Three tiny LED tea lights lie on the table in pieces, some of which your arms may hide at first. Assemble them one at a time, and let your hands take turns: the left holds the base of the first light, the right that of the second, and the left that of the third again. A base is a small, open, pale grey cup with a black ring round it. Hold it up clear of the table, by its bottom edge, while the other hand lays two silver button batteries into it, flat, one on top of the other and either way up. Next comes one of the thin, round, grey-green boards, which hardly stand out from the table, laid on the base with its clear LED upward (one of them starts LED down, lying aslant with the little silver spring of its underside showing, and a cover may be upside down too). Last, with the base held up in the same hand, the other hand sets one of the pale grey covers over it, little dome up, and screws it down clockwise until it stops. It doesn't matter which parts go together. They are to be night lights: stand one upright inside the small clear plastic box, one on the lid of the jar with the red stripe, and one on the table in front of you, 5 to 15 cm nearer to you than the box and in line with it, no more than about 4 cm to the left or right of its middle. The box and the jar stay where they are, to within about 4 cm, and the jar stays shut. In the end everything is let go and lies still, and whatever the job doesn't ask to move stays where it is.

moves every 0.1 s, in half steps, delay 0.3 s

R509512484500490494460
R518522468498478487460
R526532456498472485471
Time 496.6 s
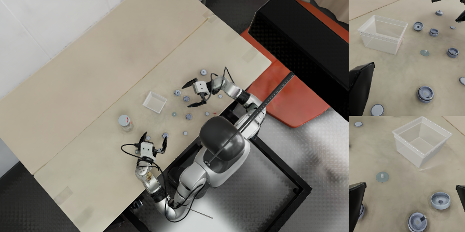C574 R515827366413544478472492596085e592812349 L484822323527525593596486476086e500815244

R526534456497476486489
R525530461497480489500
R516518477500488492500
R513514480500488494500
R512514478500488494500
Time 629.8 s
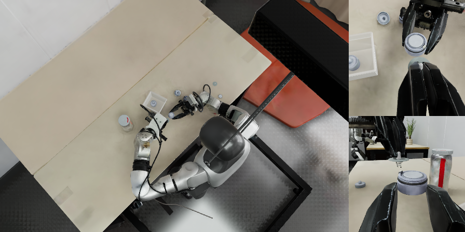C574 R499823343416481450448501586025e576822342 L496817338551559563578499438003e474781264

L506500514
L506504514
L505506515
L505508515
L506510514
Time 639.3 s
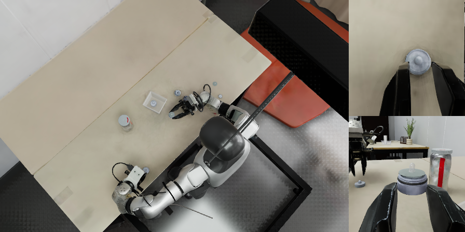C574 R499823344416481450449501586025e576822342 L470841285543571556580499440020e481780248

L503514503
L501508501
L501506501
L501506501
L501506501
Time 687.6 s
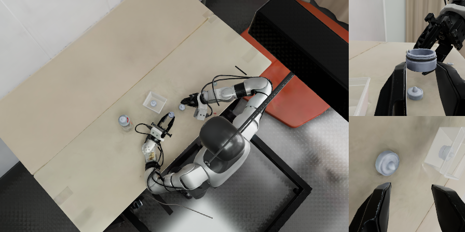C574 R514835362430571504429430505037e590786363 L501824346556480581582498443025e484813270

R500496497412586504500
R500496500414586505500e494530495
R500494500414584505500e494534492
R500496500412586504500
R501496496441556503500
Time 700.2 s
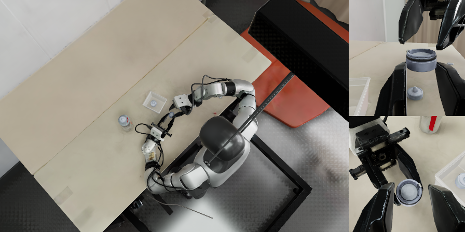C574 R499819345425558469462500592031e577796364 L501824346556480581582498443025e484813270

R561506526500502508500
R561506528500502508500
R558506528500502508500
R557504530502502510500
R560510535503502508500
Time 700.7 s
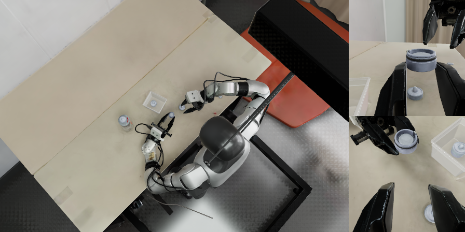C574 R514823351425559471466503594031e592792360 L501824346556480581582498443025e484813270

R557510536503502508500
R558510537503502508500
R563512538505504507500
R563514538503504506500
R563514538503504506500
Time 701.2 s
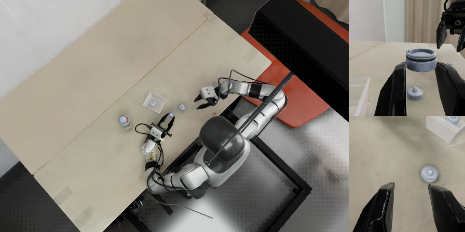C574 R528827358422557473469504595031e604787352 L501824346556480581582498443025e484813270

R564516540503504506500
R567518537503504503500
R568522535501504501500
R570524536500506503500e508532480
R571526535500506503500e503534481
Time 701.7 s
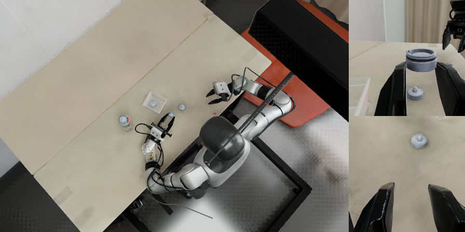C574 R542832366419554476473502596031e609788346 L501824346556480581582498443025e484813270

R570524534
R565522530501504499500
R555520523
R550520516497504497500
R540514512
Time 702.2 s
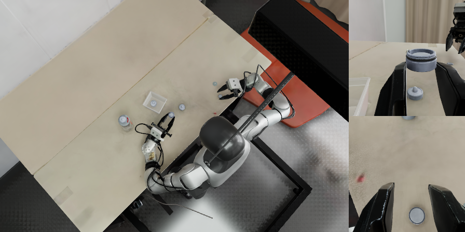C574 R556836373417552479476500597031e610794343 L501824346556480581582498443025e484813270

R521518503
R506518497
R498520493
R498518493
R500516494
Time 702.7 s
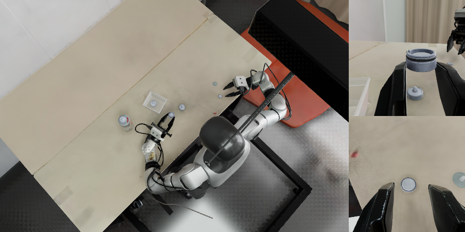C574 R562840377417552481478500597031e608798344 L501824346556480581582498443025e484813270

R498516493
R500514494
R501510496
R506506497e502490504
R506504497e503488503
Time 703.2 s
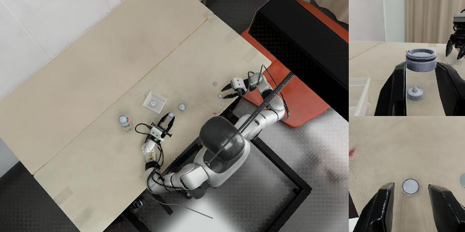C574 R561843376417552480477501597031e607800344 L501824346556480581582498443025e484813270

R507502495
R506500497
R506500500
hold
hold
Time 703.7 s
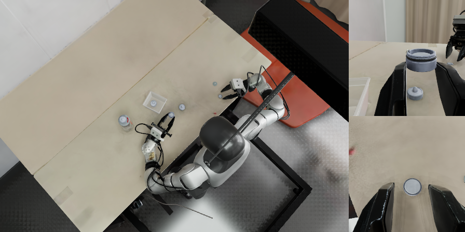C574 R560844375417552480477501597031e607799344 L501824346556480581582498443025e484813270

hold
hold
R494508500
R487514499
R487518499
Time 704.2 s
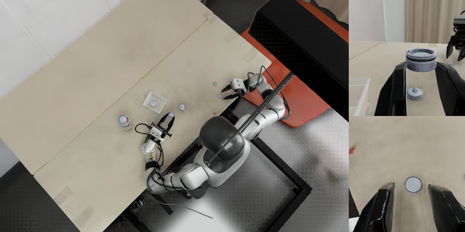C574 R561844375417552480477502597031e607799345 L501824346556480581582498443025e484813270

R490522496
R494518497
R498514496
R500510497
R500506497
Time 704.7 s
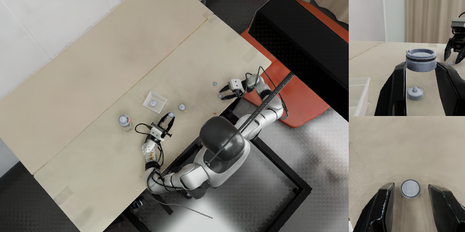C574 R559846376417552480478501598031e606801345 L501824346556480581582498443025e484813270

R500506497500500500469
R501506496499500499469
R500506497499500499483
R501506496499500499483
R501504499499500499483
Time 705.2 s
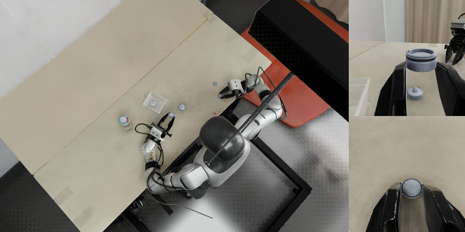C574 R558847376417552481478501597018e605802345 L501824346556480581582498443025e484813270

R501490499
R501478499
R482454487
R457432482
R437418477502500507490
R431416475500500508490
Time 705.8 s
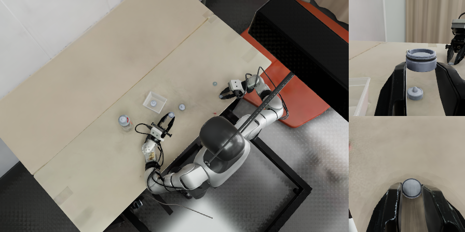C574 R559846375418554480478503598018e606799345 L501824346556480581582498443025e484813270

R451440485500500508490
R470464494502498507490
R485480505503500508490e497490506
R492486503
R492488503
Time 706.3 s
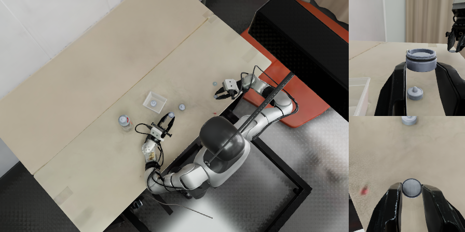C574 R551834370418554480478503598018e611788345 L501824346556480581582498443025e484813270

R494490503
R497492503
R497494503
R499496501
hold
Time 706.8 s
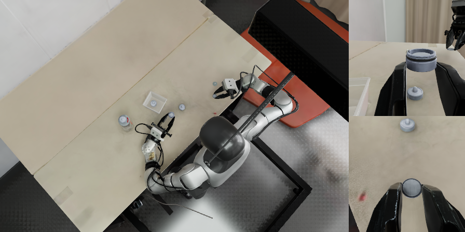C574 R550833371417553481478502598018e611787345 L501824346556480581582498443025e484813270

hold
hold
hold
R475490486500496500490
R451480471500492500490
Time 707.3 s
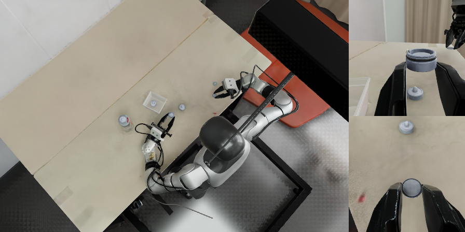C574 R550832371417552481478501598018e610786345 L501824346556480581582498443025e484813270

R453482471499492499490
R450482468499494499490
R445482466497494497490
R433476458499492499490
R456488468
R459492468496496496490
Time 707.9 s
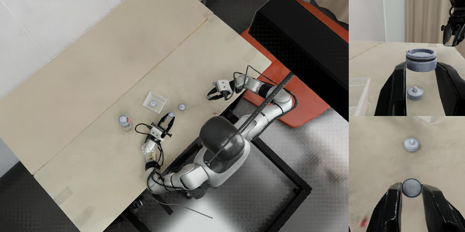C574 R540828367418552478474499596018e609784348 L501824346556480581582498443025e484813270

R449488467497496497490
R436482458497494497490
R459494465496496496490
R460498464494496495490
R449494464497496494490
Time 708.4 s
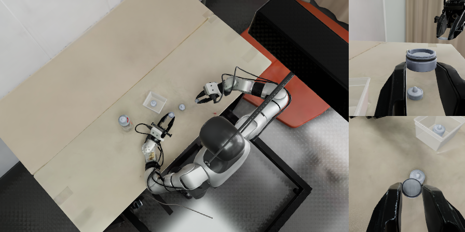C574 R527822360418551475469498595018e604784353 L501824346556480581582498443025e484813270

R434486456498492496490
R457500467497494492490
R463506472497496492490
R461506475497496494490
R456500474
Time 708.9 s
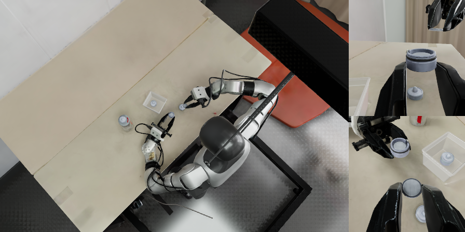C574 R514817353419550470465499594018e596789359 L501824346556480581582498443025e484813270

R464504480
R471504484501498496490
R475502488
R484502494
R486506495
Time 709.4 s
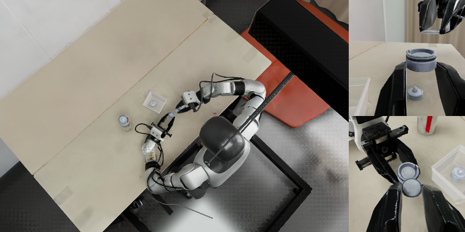C574 R505817347421551467463501593018e586794363 L501824346556480581582498443025e484813270

R486506495
R484506494
R483508495
R483508495
R486504498
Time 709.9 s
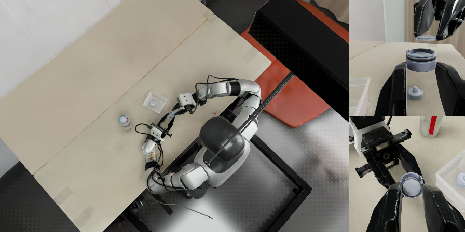C574 R502818345422552466462503592018e582795364 L501824346556480581582498443025e484813270

R492500500
R494498500
R494496500
R494496500
R494496500
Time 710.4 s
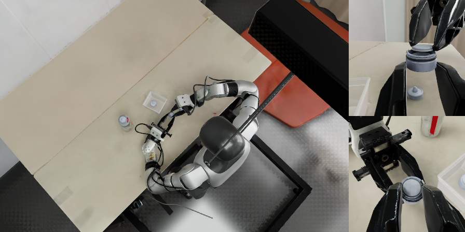C574 R500820344422553466462503593018e580797364 L501824346556480581582498443025e484813270

R497498500
hold
hold
hold
R499500499501498501515
R500500500501500501515
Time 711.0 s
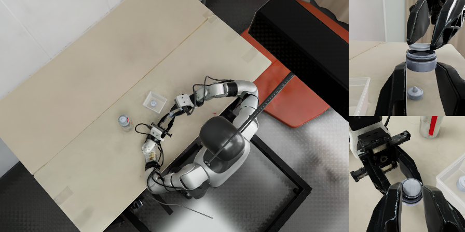C574 R499819345422553467462502592018e579796364 L501824346556480581582498443025e484813270

R500498500500500500512
hold
hold
hold
hold
hold
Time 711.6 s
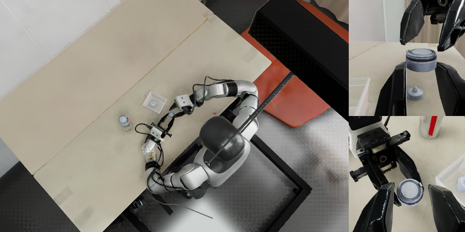C574 R499819345422553467462501592031e579796364 L501824346556480581582498443025e484813270

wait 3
R507494504
R516486506
R536494522500502500500
R553506534499506501500
R559510543499508504500
R554508544502508507487
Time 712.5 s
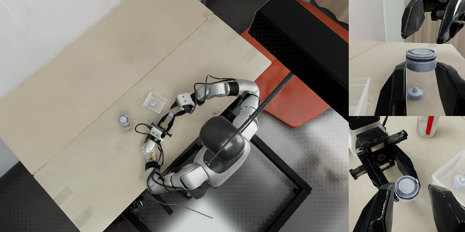C574 R501818346422553468463501593031e582795363 L501824346556480581582498443025e484813270

R553508546503508506487
R552510550503508506492
R553512551503508506500
R553512554503510506500
R553512554504510504500
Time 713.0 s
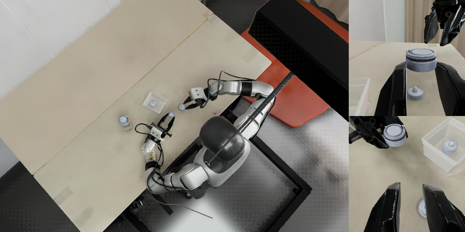C574 R516823355420554473470503595020e596791358 L501824346556480581582498443025e484813270

R555514556504510504500
R556516557504510504500
R558518555504510501500
R559520557503510500500
R562522557503510500500
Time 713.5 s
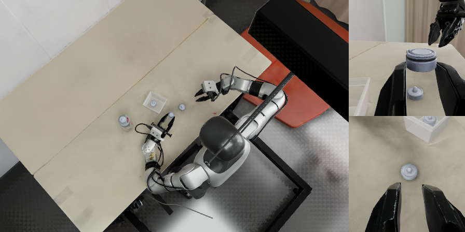C574 R528827366417552479478503597019e604787353 L501824346556480581582498443025e484813270

R562524557503510500500
R565528554501510499500
R566528555501512499500
R568530554501512499500
R565528551501510499500
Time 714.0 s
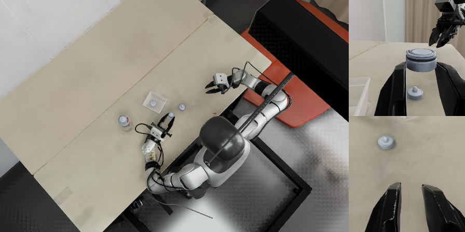C574 R541831378416552486485501599019e606789350 L501824346556480581582498443025e484813270

R560526544500510497500
R554526536500508494500
R548524528500506494500
R541522521500506494500
R529518510498504496500
